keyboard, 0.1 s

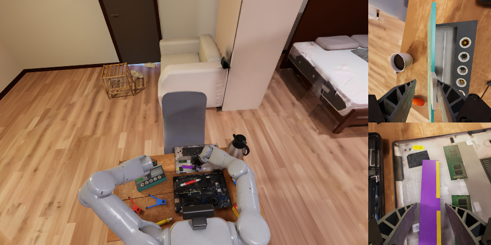R 22 1236 622, -49 87 6, 13 0 99, 42. L -298 1092 537, -16 91 38, 37 41 -83, 28. Camera 1251, -3 75 66, 100 3 0

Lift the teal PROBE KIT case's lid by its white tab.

L> a6 r2 w14 k3 l1 x1
